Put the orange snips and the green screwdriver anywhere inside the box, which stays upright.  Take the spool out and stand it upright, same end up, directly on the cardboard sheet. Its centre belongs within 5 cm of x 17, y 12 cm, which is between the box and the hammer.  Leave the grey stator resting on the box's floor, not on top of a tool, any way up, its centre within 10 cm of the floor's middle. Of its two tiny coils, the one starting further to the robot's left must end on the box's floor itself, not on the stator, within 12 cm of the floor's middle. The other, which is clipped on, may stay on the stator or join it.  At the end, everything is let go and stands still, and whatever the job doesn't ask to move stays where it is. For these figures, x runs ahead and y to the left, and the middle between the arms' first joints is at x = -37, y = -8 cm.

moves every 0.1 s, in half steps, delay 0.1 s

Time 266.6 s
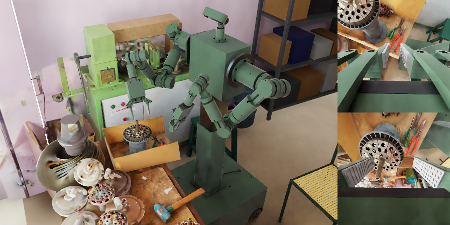C535 R466788652519590462590500544083e486763720 L510793635470591530571500570025e577775610

R501504496500492500460
R501504496502494501469
R502504494502494501488e482498509
R503504495500492500500e479498513
R499504497500494500500
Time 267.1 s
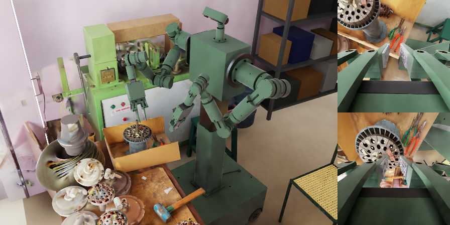C535 R467789650521591463587500550028e484762721 L510793635470591530571500570025e577775610

R501504496500494500500
R501506491
R503510485
R506512480
R508514481
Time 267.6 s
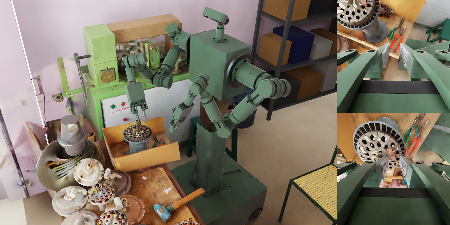C535 R467791648522591464585500552028e483762721 L510793635470591530571500570025e577775610

R506512484e493502507
R505514489e491504510
R503518495
R503516495
R502512497
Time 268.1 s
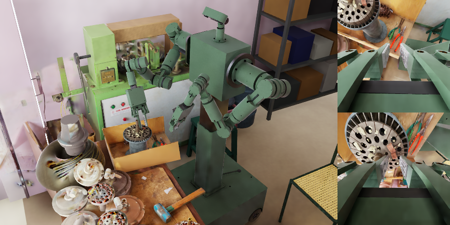C535 R469795644522591464585500552028e483762722 L510793635470591530571500570025e577775610

R502510497
R501506498500500500479
R500502500500498500479
R500500500500498500488
hold
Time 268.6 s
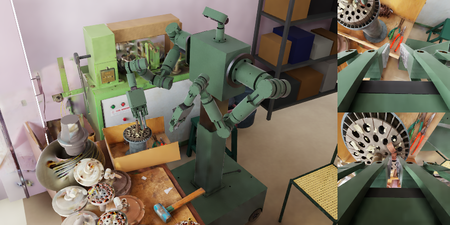C535 R469796643522591464585500553011e483763722 L510793635470591530571500570025e577775610

hold
hold
R500496500
R500490500
R500480500
R500474500
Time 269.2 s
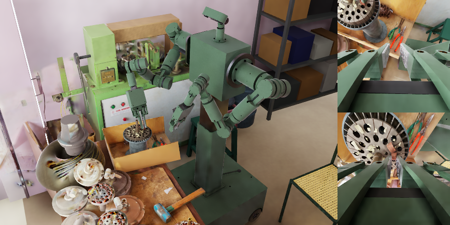C535 R469795644523591464585500553011e483762722 L510793635470591530571500570025e577775610

R500484500e485494504
R501482498e485492504
R497476501
R498482499
R499494497
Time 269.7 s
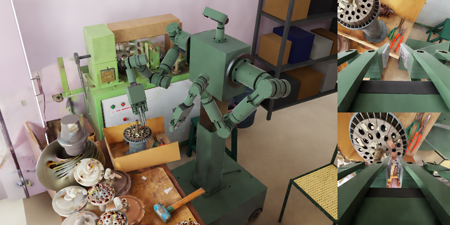C535 R469790644523591464585500553011e480760721 L510793635470591530571500570025e577775610

hold
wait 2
R499500502500506500500e506508502
R493504507498522499500e520522506
R486508517497540498500e538538511
R479510532496556495500e553548514
